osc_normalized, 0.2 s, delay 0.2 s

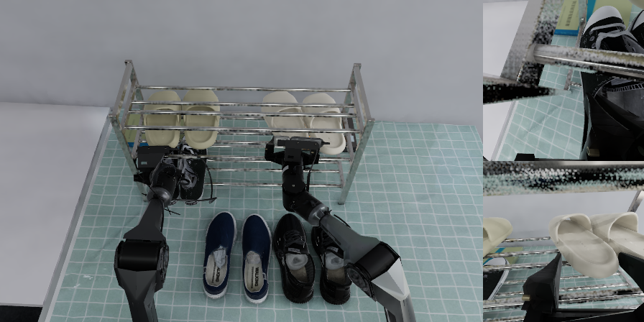R 558 -27 239, 97 -6 -24, -5 -100 1, 99. L 486 373 134, 49 33 -81, 23 -94 -24, 7. Camera -191 85 1126, 60 3 -80, 4 -100 0

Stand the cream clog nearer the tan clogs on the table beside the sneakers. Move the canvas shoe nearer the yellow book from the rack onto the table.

[-0.001, 0.003, 0.000, 0.000, 0.000, 0.000, -1.00, 0.000, 0.000, 0.000, -0.004, 0.001, -0.004, 1.00]
